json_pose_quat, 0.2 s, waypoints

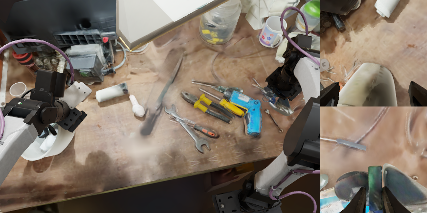R 311 -506 122, 10 -23 -97, -88 -48 2, 17. L 361 194 177, 48 -1 -88, -68 -64 -36, 74. Camera -18 -19 857, 44 -9 -90, -20 -98 0
{"right": {"position": [0.311, -0.506, 0.122], "rotation": [0.073, 0.854, -0.504, 0.103], "gripper": 0.017}, "left": {"position": [0.361, 0.194, 0.177], "rotation": [0.098, -0.877, 0.413, -0.226], "gripper": 0.074}}

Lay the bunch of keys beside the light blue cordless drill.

{"right": {"position": [0.316, -0.549, 0.120], "rotation": [0.078, 0.825, -0.548, 0.114], "gripper": 0.000}, "left": {"position": [0.396, 0.171, 0.162], "rotation": [0.085, -0.814, 0.513, -0.259]}}
